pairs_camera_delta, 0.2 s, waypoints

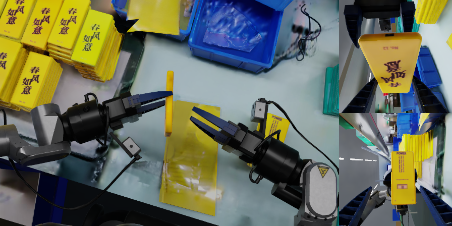R 60 10 794, -85 -51 11, 0 21 98, 96. L -9 -38 827, 95 -30 12, -5 22 97, 63. Camera 1013, 0 -21 -98

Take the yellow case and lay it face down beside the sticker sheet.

R: position x=+0 y=+0 z=+0 rotation rx=+0.0 ry=+0.1 rz=+0.0 grip=-1 | L: position x=+28 y=-5 z=-20 rotation rx=+0.2 ry=+2.9 rz=-0.7 grip=-13
